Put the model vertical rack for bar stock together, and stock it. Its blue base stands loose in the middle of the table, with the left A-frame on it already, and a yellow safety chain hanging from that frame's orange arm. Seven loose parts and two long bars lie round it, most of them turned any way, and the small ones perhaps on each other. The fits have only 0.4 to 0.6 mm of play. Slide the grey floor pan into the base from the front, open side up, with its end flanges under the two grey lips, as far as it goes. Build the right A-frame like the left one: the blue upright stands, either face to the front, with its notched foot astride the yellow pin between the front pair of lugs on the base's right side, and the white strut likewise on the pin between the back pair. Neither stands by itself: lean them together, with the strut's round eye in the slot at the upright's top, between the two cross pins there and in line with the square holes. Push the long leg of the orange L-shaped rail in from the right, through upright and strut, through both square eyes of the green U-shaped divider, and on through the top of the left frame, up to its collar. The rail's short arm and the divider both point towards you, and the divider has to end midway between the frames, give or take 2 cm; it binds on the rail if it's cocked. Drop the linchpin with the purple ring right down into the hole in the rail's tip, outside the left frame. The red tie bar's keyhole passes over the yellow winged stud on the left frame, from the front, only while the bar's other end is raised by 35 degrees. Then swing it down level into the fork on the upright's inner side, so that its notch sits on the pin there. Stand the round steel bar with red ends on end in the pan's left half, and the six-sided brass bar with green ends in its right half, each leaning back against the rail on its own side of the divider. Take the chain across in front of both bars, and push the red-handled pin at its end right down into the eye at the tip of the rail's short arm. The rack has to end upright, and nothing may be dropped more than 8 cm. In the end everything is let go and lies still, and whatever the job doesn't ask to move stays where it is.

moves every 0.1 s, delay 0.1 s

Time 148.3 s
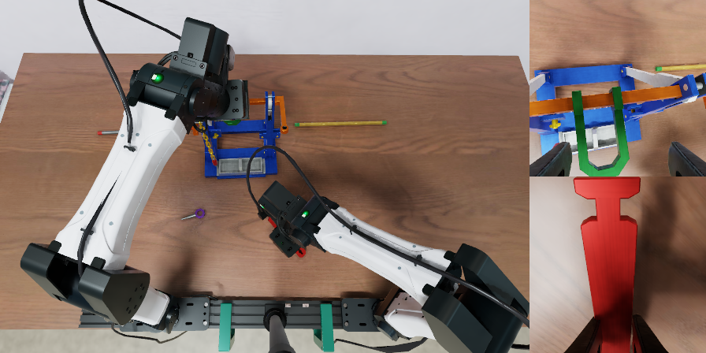C571 R517692279488599504571506570019 L487637337523584548597477494060

R505480523510523512490
R505479526511523511490
R506479528512524511490
R507478529512524511490
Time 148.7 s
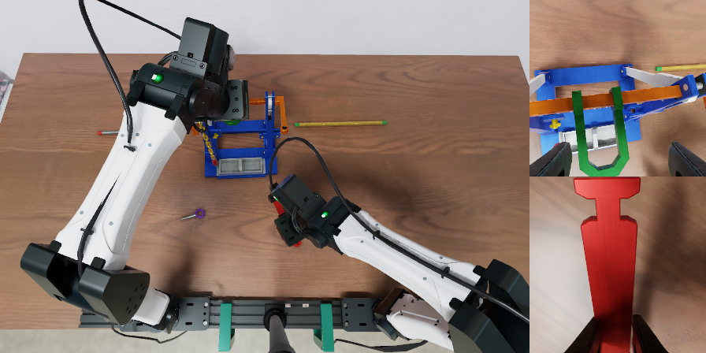C571 R517687287476595520586511550019 L487637337523584548597477494060

R508478529512524511490
R508477529512524511490
R509477528511524511490
R509477528511524512490
